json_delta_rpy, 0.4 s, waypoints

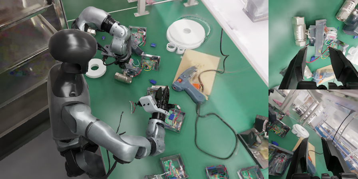R 329 -67 192, 47 87 15, 62 -44 65, 23. L 241 166 111, 22 29 -93, 59 72 36, 40. Camera 74 -572 972, 15 56 -82, 96 -27 0

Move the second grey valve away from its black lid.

{"right": {"position": {"x": 27.5, "y": -8.4, "z": 44.4}, "rotation": {"roll": 27.9, "pitch": 8.9, "yaw": 1.1}, "grip": 0.28}, "left": {"position": {"x": 0.0, "y": 0.2, "z": 0.1}, "rotation": {"roll": -0.1, "pitch": 0.0, "yaw": 0.1}}}
